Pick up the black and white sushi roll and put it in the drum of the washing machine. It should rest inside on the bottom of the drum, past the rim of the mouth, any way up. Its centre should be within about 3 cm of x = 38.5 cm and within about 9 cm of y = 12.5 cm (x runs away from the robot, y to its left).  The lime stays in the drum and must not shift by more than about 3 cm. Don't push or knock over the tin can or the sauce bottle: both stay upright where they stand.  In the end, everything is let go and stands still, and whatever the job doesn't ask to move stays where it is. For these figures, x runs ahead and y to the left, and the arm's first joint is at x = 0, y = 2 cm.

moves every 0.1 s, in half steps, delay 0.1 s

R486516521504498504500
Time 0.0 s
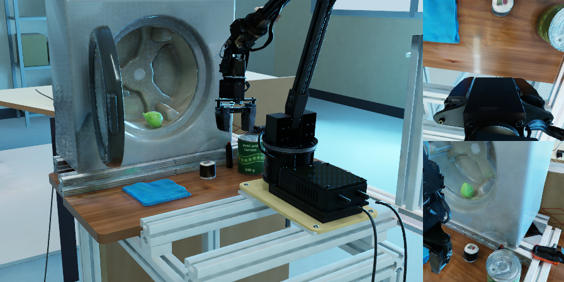C516 R513564503498599487420490440050

R471532546512494510500
R478524536509494509500
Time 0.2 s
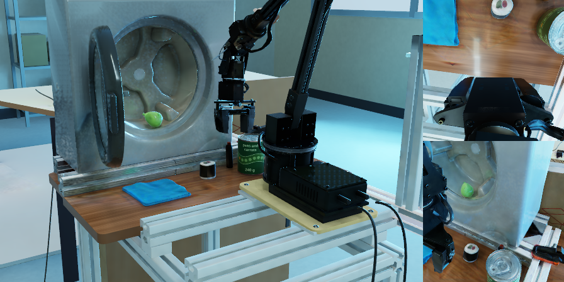C516 R510567506495599489421490440050

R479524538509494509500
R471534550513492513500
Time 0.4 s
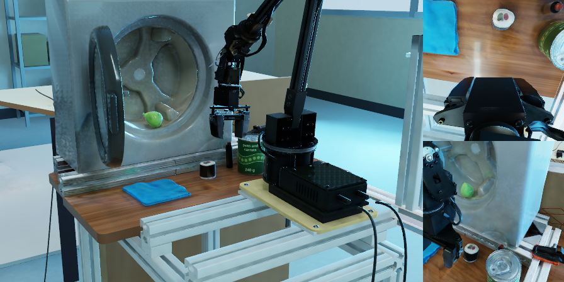C516 R508569508493599491423489438050

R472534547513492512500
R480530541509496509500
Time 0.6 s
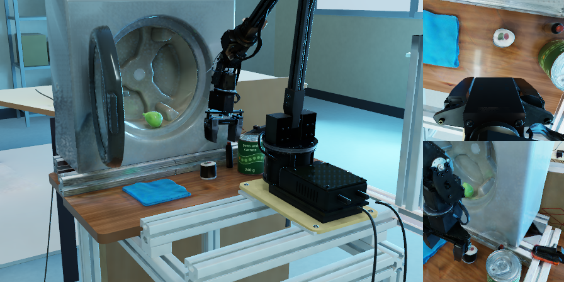C516 R505573512489599494425488435050

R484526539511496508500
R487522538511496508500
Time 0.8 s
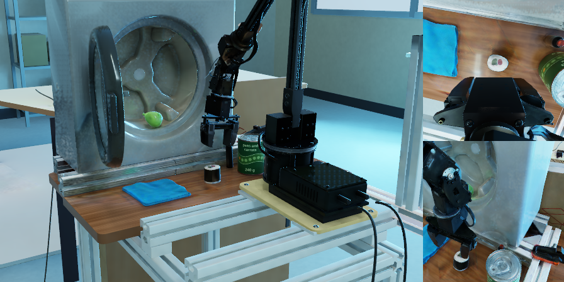C516 R503576515486599496426487434050

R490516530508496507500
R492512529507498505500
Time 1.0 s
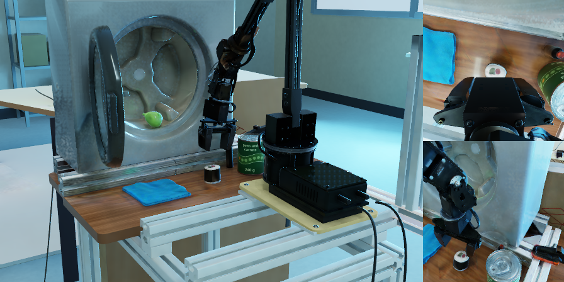C516 R502579517484599497427486433050

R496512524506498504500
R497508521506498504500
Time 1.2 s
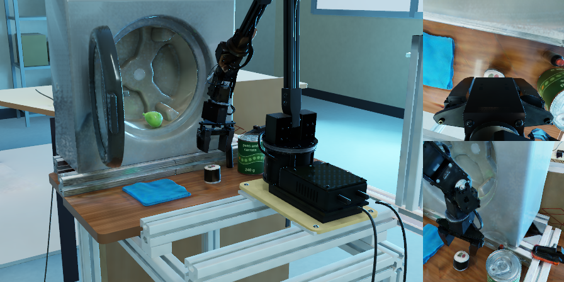C516 R501580519483599498427486433050

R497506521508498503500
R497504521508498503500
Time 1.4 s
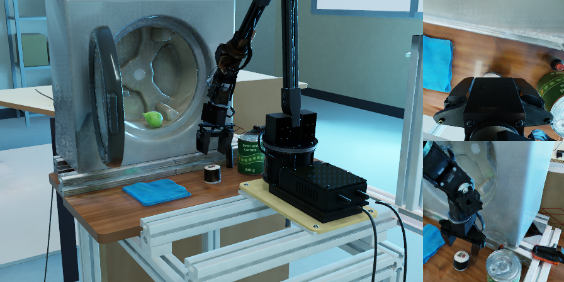C516 R501581520482598499427486433050

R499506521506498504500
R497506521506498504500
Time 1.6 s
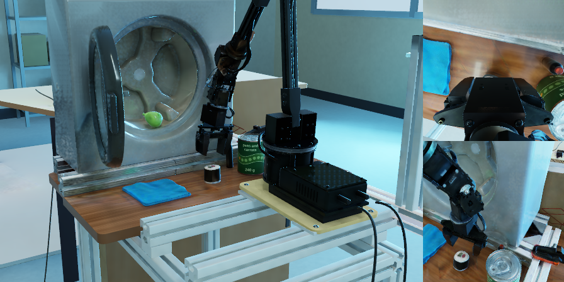C516 R500582521482598499428486432050

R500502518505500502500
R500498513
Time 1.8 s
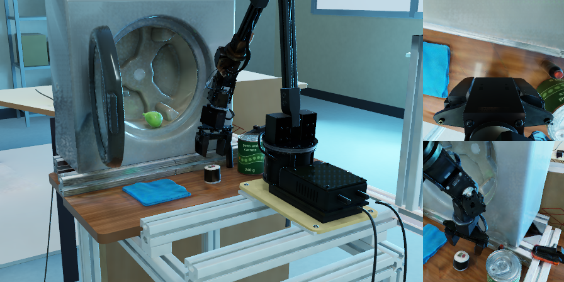C516 R500583521481598499428486432050

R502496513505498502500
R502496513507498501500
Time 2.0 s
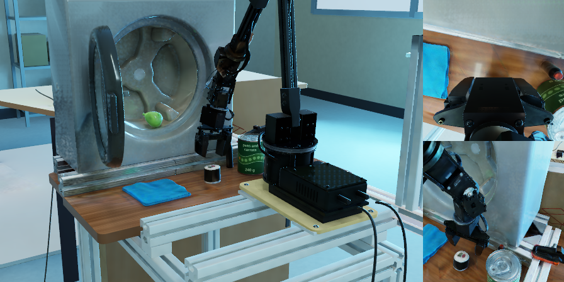C516 R500583522481598499428486432050

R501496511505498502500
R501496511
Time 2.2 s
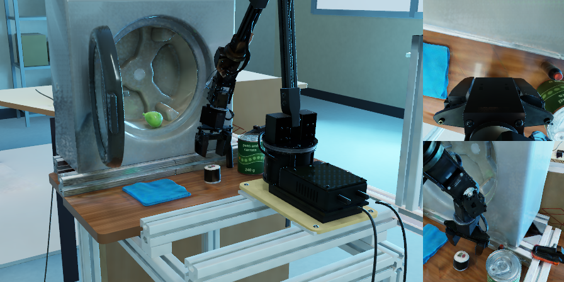C516 R500583522481598500428486432050

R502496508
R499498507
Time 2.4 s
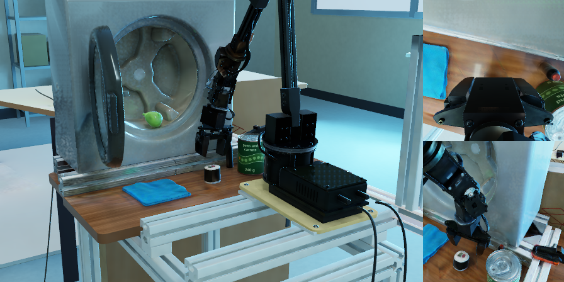C516 R500583522481598500428486432050

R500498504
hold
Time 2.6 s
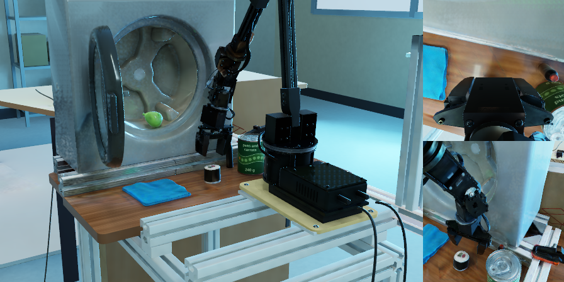C516 R500582523481598501428486432050

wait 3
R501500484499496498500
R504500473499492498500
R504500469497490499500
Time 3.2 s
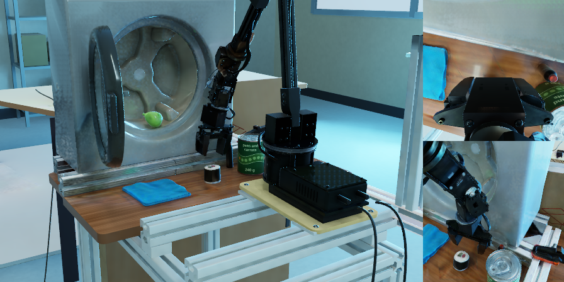C516 R501582523480598502429487431050

R504500469497492499500
R500500478497494499500
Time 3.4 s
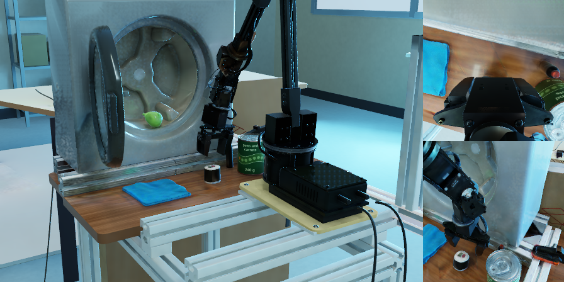C516 R501582520480598501430486430050

R503502483
R509502482497494499500
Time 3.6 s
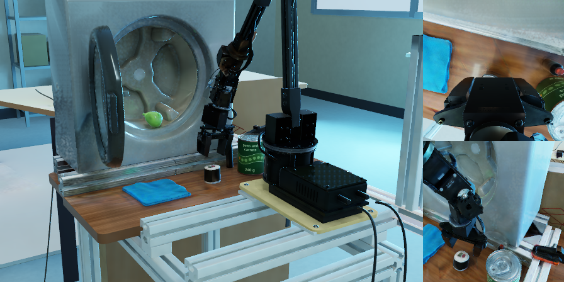C516 R501582520480598500431486429050

R510502479497494499500
R511502481
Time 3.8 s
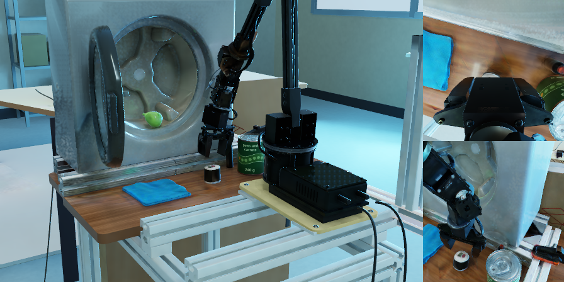C516 R502582518480598500433486427050

R511502481497496499500
R510502484
